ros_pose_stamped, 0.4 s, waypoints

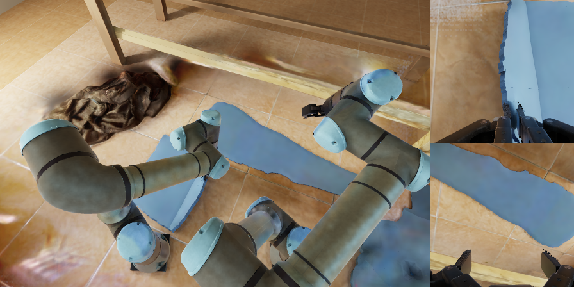R 379 -330 419, 48 2 -88, 0 100 2, 88. L 299 69 94, -31 10 -95, 43 90 -4, 10. Camera -148 0 1043, 55 2 -84, 3 -100 -1
right_pose: {position: {x: 0.3793, y: -0.3297, z: 0.4193}, orientation: {x: 0.001, y: 0.969, z: 0.009, w: 0.247}}
right_gripper: {position: 0.0876}
left_pose: {position: {x: 0.2991, y: 0.0686, z: 0.0943}, orientation: {x: -0.220, y: -0.961, z: -0.016, w: 0.164}}
left_gripper: {position: 0.0095}

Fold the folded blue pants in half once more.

left_pose: {position: {x: 0.3049, y: 0.0821, z: 0.1126}, orientation: {x: -0.230, y: -0.956, z: 0.048, w: 0.175}}
left_gripper: {position: 0.0002}
